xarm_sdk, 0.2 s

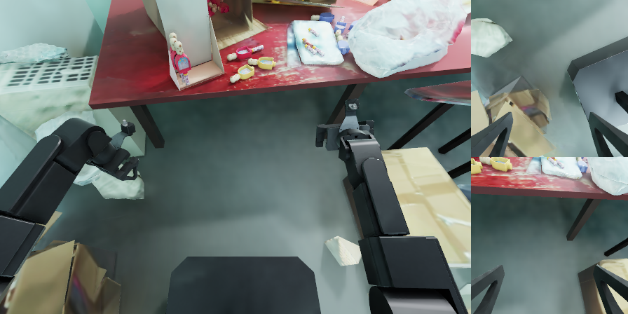R 613 -282 113, 84 -11 -53, -3 -99 16, 99. L 482 351 87, -1 0 -100, -42 -91 1, 84. Base. Camera 213 23 618, 51 0 -86, 0 -100 -1
right.set_servo_cartesian([612.9, -282.4, 113.4, 163.4, -56.7, 12.3])
right.set_gripper_position(842)
left.set_servo_cartesian([482.2, 350.6, 86.7, 179.7, 0.3, -24.6])
left.set_gripper_position(712)
base.move(0.0, 0.0, 0.0)

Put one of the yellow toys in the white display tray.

right.set_servo_cartesian([612.8, -282.6, 113.4, 163.4, -56.7, 12.2])
right.set_gripper_position(840)
left.set_servo_cartesian([482.2, 350.5, 86.7, 179.6, 0.4, -24.6])
left.set_gripper_position(706)
base.move(9.8, -0.1, -0.6)
